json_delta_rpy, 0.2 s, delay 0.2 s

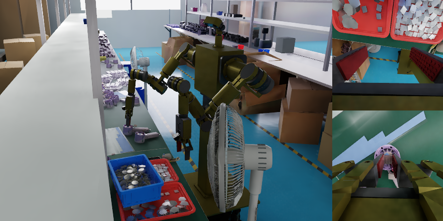R 513 -265 80, 13 0 -99, -46 -89 -6, 19. L 409 442 168, 0 2 -100, 2 -100 -2, 83. Camera 949 1676 891, -32 -88 -34, -94 34 0

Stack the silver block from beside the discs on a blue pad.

{"right": {"position": {"x": 0.7, "y": 1.4, "z": -0.2}, "grip": 0.19}}
